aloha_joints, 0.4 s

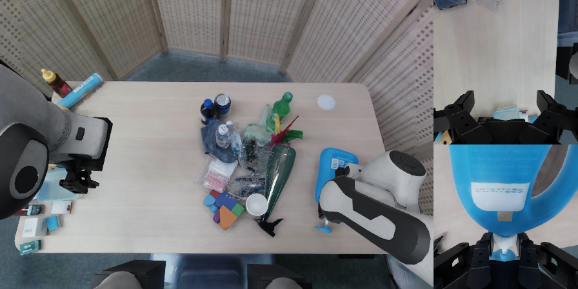R joints 9 -7 -37 -163 -12 141 -49, 257 -385 68, -26 8 -96, -24 -97 -1, 29. L joints -1 -40 -1 -153 -1 112 46, 332 243 308, 0 -1 -100, -100 2 0, 85. Camera 194 -30 839, 35 1 -94, 4 -100 1
[-0.011, -0.706, -0.010, -2.662, -0.017, 1.951, 0.801, 1.00, 0.150, -0.127, -0.653, -2.848, -0.205, 2.464, -0.848, 0.35]

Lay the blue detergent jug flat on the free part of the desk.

[-0.011, -0.706, -0.010, -2.662, -0.017, 1.951, 0.801, 1.00, 0.180, -0.011, -0.655, -2.834, -0.094, 2.556, -0.937, 0.00]
